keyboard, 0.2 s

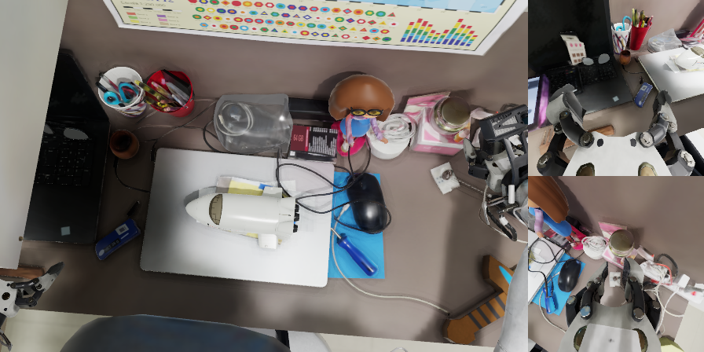R 368 856 271, -29 60 74, 93 0 36, 26. L -404 879 87, 32 26 91, 94 2 -33, 120. Camera 1029, 0 97 24, 100 0 0

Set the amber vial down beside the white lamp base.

R> d3 f9 w6 k1 q1 x1
